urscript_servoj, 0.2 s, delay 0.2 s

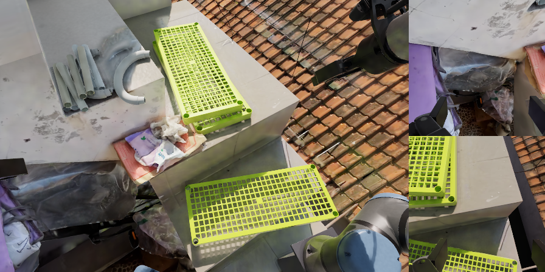R joints -72 -54 -111 -77 82 16, 375 -364 535, 48 1 -88, 0 -100 -1, 88. L joints -46 -52 -110 -84 71 39, 372 364 536, 49 2 -87, 1 -100 -2, 88. Camera 98 57 911, 51 -18 -84, -35 -94 -1
servoj([-1.2514, -0.9472, -1.9364, -1.3488, 1.4339, 0.2777]) # right
rq_move(0) # right
servoj([-0.8000, -0.9163, -1.9264, -1.4691, 1.2351, 0.6845]) # left
rq_move(0) # left

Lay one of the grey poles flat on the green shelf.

servoj([-0.9370, -0.9789, -1.9551, -1.2948, 1.3294, 0.5328]) # left
